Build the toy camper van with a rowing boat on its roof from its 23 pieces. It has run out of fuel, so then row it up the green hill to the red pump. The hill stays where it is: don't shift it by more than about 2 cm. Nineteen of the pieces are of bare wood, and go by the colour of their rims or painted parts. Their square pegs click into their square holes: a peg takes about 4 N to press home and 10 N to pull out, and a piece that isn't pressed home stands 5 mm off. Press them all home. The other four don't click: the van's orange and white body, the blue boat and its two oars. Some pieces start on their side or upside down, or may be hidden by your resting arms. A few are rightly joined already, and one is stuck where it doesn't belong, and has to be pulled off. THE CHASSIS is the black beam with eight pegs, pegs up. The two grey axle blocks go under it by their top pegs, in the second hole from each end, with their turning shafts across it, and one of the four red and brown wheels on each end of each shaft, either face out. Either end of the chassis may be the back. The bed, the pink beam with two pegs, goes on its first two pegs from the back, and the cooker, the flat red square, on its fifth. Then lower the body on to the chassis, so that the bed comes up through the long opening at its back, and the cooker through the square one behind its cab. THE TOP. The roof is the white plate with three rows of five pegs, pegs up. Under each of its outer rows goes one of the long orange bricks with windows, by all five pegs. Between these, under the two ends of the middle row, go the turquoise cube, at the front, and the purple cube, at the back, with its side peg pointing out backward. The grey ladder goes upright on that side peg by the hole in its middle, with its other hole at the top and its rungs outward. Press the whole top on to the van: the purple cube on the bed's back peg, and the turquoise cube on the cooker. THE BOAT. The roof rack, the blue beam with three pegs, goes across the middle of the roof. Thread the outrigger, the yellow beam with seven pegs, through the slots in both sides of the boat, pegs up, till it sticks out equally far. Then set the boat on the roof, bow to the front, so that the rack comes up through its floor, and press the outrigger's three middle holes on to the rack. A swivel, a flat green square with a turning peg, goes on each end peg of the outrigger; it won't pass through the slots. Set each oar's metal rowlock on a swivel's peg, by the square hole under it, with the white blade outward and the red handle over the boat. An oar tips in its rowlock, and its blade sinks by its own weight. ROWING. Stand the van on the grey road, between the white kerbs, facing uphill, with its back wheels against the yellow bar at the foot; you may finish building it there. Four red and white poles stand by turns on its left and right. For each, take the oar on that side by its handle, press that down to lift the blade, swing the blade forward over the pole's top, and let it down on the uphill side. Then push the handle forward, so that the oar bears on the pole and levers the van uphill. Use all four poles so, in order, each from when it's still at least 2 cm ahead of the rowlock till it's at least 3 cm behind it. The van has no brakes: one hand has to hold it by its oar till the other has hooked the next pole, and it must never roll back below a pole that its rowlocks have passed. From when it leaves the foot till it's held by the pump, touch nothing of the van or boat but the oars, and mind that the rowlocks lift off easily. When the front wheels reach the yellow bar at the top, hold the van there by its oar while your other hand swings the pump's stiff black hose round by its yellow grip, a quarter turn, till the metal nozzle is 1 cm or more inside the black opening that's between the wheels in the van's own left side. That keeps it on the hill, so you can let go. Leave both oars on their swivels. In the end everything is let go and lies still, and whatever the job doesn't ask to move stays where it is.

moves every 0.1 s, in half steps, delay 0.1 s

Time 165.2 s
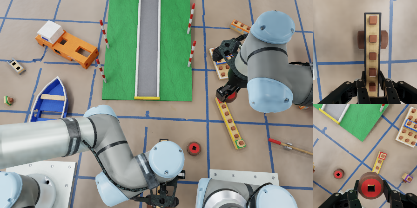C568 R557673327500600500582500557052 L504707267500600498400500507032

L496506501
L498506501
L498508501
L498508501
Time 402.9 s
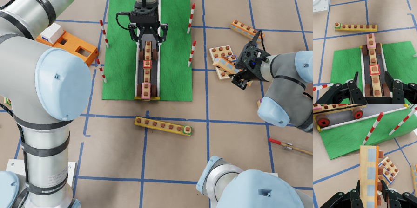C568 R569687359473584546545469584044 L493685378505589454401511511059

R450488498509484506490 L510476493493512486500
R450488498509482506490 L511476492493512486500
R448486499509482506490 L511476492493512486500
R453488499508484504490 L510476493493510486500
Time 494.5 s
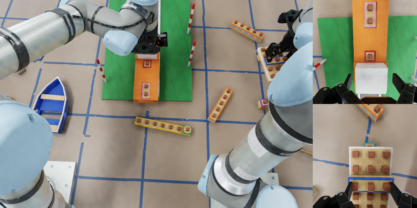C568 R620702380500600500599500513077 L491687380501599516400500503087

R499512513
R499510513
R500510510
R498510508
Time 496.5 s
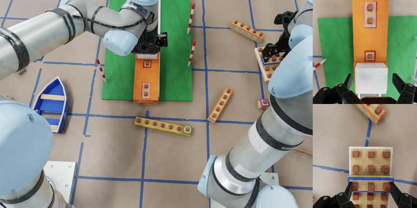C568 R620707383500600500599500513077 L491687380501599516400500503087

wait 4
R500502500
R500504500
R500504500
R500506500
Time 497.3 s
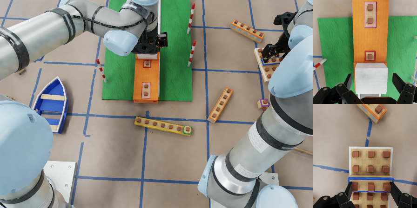C568 R620708383500600500599500513077 L491687380501599516400500503087

R500506500
R500506500
R500506500
R500506500
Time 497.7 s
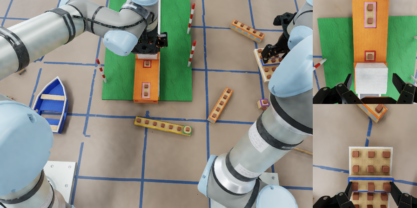C568 R620708383500600500599500513077 L491687380501599516400500503087

R500506500
R500508500
R500508500
R500508500
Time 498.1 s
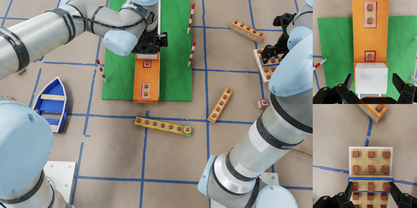C568 R620709383500600500599500513077 L491687380501599516400500503087

R500506500
hold
hold
hold
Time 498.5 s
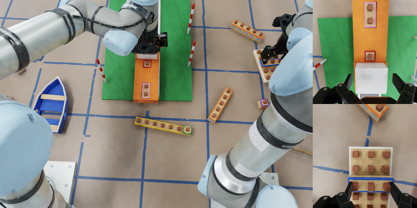C568 R620710383500600500599500513077 L491687380501599516400500503087

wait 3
R500502500
R500504500
R500506500
R500508500
R500508500
R500508500
R500508500
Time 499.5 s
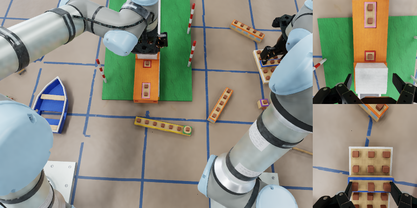C568 R620711383500600500599500513077 L491687380501599516400500503087

R499508498
R499508498
R499506498
R499506498
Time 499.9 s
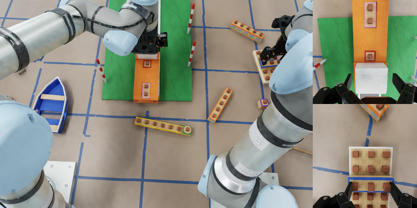C568 R620712383500600500599500513077 L491687380501599516400500503087

R499504498
R499504498
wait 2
R499490498
R499478498
R501468497
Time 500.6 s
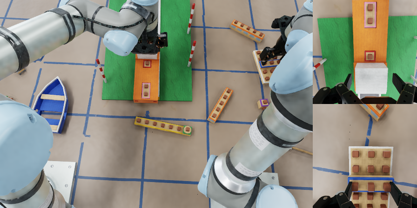C568 R620712383500600500599500513077 L491687380501599516400500503087

R502460492
R507454485502502499490
R508456477
R511458473
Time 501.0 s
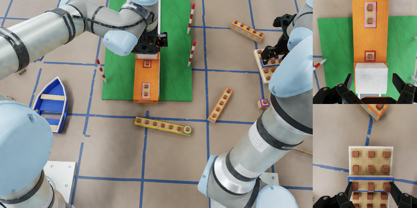C568 R620708382500600499599500512077 L491687380501599516400500503087

R509460467
R506468474
R508472470500502500490
R509476467
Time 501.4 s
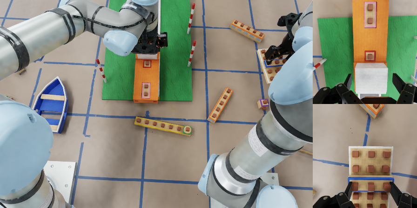C568 R621704379500600500599500512077 L491687380501599516400500503087

R511478463
R511478460
R512478458500502500490
R511476456
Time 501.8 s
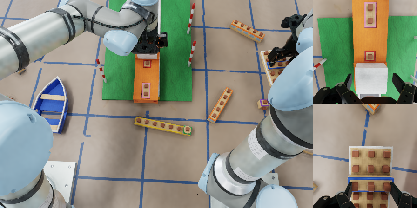C568 R622702374500600500599500511077 L491687380501599516400500503087

R512476455
R510478459498502501490
R510482459
R510484459
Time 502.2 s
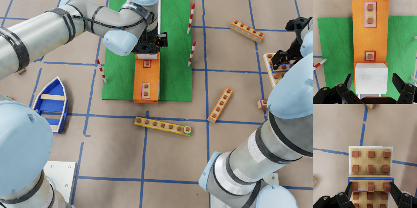C568 R624699369500600499599500510077 L491687380501599516400500503087

R511486456500502500490
R512486455
R513486452499502498490
R513486452
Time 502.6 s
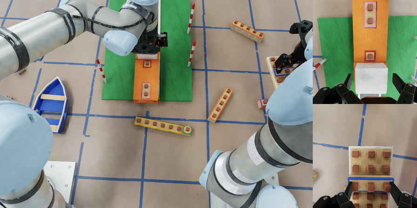C568 R625698364500600499600500509077 L491687380501599516400500503087

R513486452
R512486455499502498490
R512490458
R511494460
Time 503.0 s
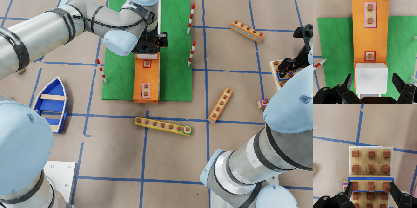C568 R627697359500600498600500509077 L491687380501599516400500503087

R509496464
R508498465500502500490
R508498470
R508498473
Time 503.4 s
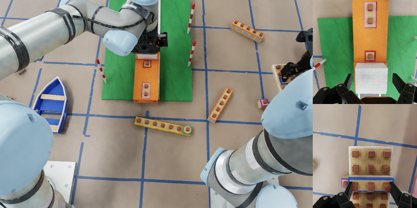C568 R628696354500600498600500508077 L491687380501599516400500503087

R507498475
R506498477
R507498478
R506498481
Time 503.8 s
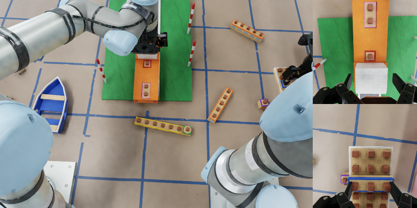C568 R629696351500600498600500508077 L491687380501599516400500503087

R506498484
R504496488
R502498489
R503500491500502500490
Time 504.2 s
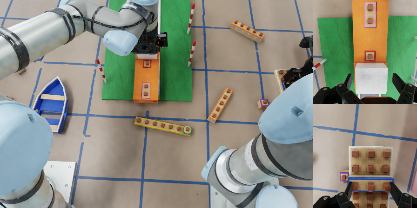C568 R629697349500600498600500508077 L491687380501599516400500503087

R502502492
R503504493
R503504493
R501504494
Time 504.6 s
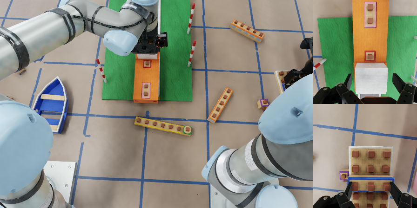C568 R629697348500600498600500507077 L491687380501599516400500503087

R501504494
R501504494
R502504496
R502504496
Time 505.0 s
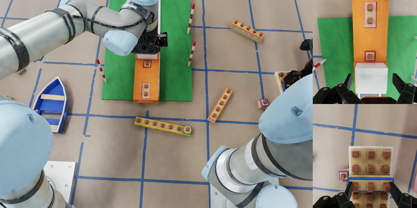C568 R630698347500600498600500507077 L491687380501599516400500503087

R502504496
R501504494
R501504494
R501502494
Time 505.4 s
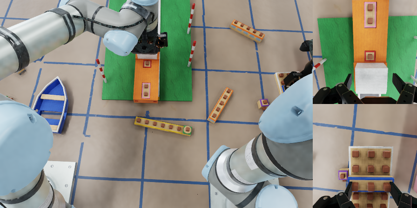C568 R630699347500600498600500507077 L491687380501599516400500503087

hold
hold
hold
hold
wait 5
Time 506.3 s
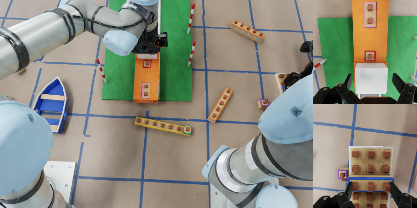C568 R630699346500600498600500507077 L491687380501599516400500503087

hold
R490502507
R479504512
R468504517
R471504515
R467506516
R465506517
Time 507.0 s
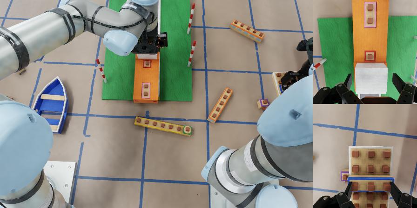C568 R627699348500600498600500507077 L491687380501599516400500503087

R462508519
R458510520
R460508520
R460510520
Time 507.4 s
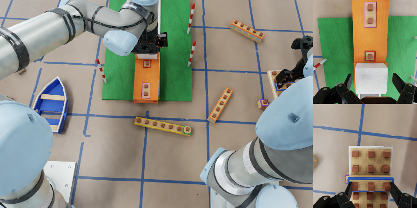C568 R623699350500600498600500507077 L491687380501599516400500503087

R459510521
R459510521
R459510521
R460510520
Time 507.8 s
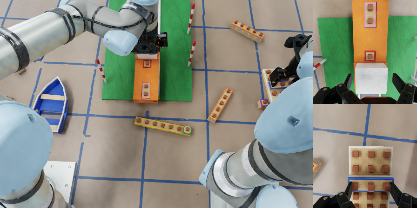C568 R618700352500600498600500507077 L491687380501599516400500503087

R471508515
R473508514
R478510513
R478510513
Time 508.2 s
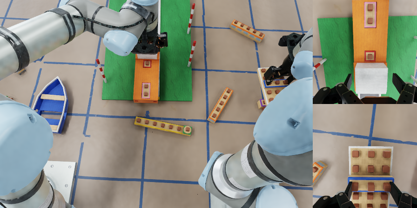C568 R614701354500600498600500507077 L491687380501599516400500503087

R478512513
R478512513
R479512512
R481510511
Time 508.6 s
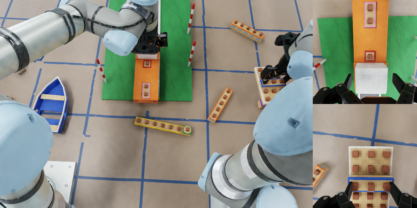C568 R612702355500600498600500507077 L491687380501599516400500503087

R482510510
R484508509
R486508507
R489506505
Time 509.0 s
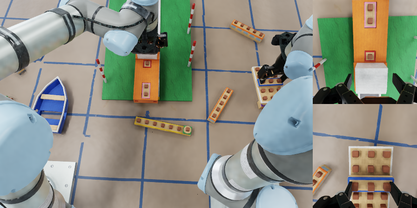C568 R610703356500600498600500507077 L491687380501599516400500503087

R492508503
R494510502
R494512502
R496512501
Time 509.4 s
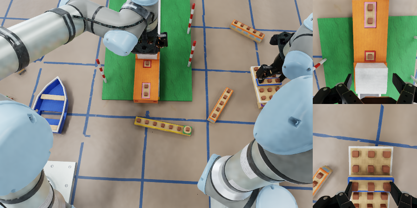C568 R609704357500600498600500507077 L491687380501599516400500503087

R496512501
R496512501
R496510501
R496510501
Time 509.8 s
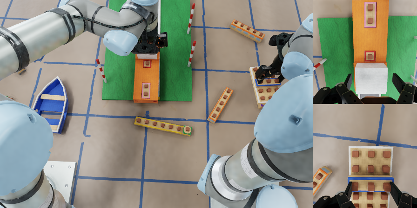C568 R609705357500600498600500507077 L491687380501599516400500503087

R497510502
R497512502
R497512502
R496512501
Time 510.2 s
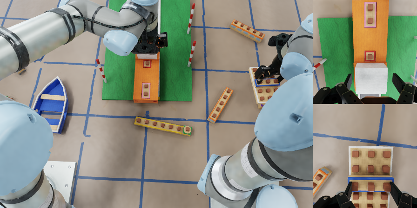C568 R608706357500600498600500507077 L491687380501599516400500503087

R496512501
R497508499
R497506499
R497506499
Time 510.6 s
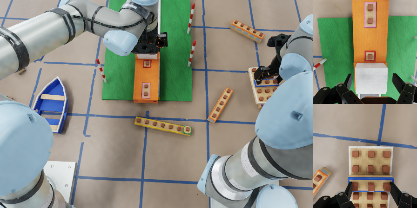C568 R608707357500600498600500507077 L491687380501599516400500503087

R497504499
R497504499
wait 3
R498504501
R498506501
R500506500497500499490
R500506500
R500506500
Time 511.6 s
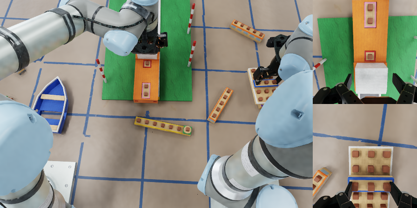C568 R608708357500600498600500507077 L491687380501599516400500503087

R501506502
R501504502
R502506503
R504504502
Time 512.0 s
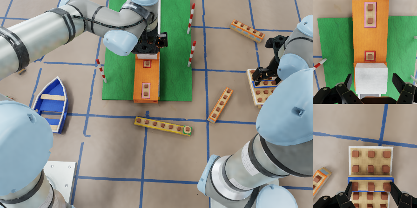C568 R608709357500600497600500507077 L491687380501599516400500503087

R504506502
R503506501
R503506501
R502506499
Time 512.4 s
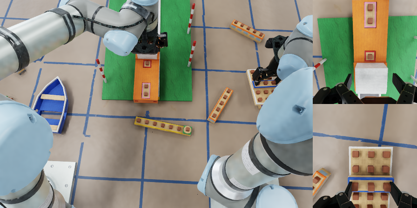C568 R608709357500600497600500507077 L491687380501599516400500503087

hold
hold
hold
hold
